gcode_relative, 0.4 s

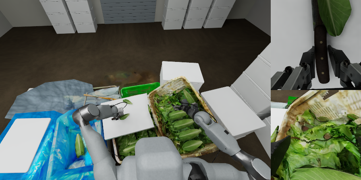R 541 -316 670, 79 23 -57, 29 -96 1, 100. L 549 253 417, 26 3 -97, -93 -28 -26, 21. Camera -46 71 1622, 62 -2 -78, -5 -100 -1

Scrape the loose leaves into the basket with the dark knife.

T2 G91 G1 X-71.8 Y-21.5 Z-5.0 A-0.7 B2.6 C0.1 S0.0
